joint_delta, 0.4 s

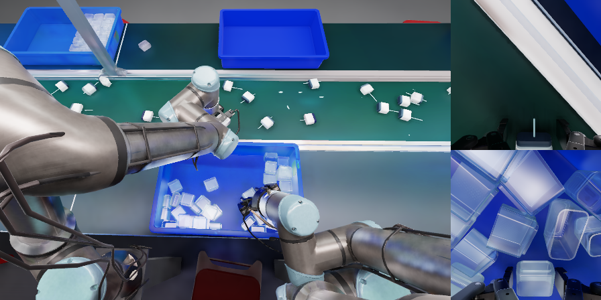R joints 104 -87 165 -191 -81 -18, 250 -77 12, 34 25 -91, -57 82 1, 55. L joints 49 -62 112 -141 -85 -87, 520 80 -16, 6 7 -100, -73 68 0, 62. Camera 74 -7 765, 41 2 -91, 2 -100 -1

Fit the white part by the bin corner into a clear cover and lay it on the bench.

R503485502508497502499 L500489501510500500501
